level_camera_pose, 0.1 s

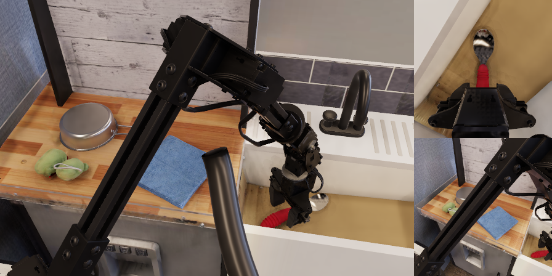R 131 557 396, 1 100 -1, 45 -1 -89, 39. Camera 618, 0 70 71, 100 0 0
R533639349501600499545499411039

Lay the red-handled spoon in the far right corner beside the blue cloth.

R532641350500600500546500411040
